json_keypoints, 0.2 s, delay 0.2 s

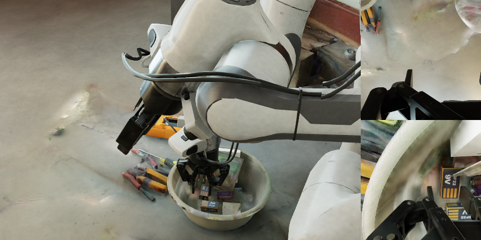R 347 37 32, 0 0 -100, -95 -30 0, 41. L 346 319 402, 49 -1 -87, -2 100 -3, 87. Camera -38 843 896, 40 -71 -58, -87 -49 0
{"right": {"points": [346.8, 36.8, 151.6, 376.1, 46.1, 31.6, 317.8, 27.5, 31.5]}, "left": {"points": [288.0, 321.0, 507.3, 345.1, 373.2, 401.0, 347.4, 265.8, 403.8]}}

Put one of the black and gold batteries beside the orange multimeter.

{"right": {"points": [345.8, 36.5, 140.2, 375.0, 45.8, 20.3, 316.8, 27.2, 20.2]}}
